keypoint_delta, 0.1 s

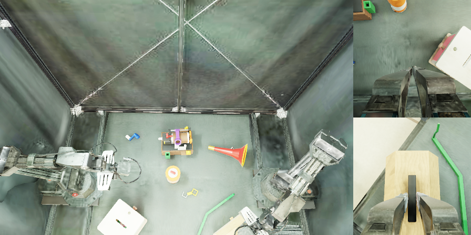R 276 1113 18, -42 86 -28, -55 0 84, 12. L -239 1008 234, 30 96 -1, -2 -1 -100, 0. Camera 1245, 1 89 45, 100 -1 0

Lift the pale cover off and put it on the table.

R501502501495500510508500490 L500500500500500500500500500
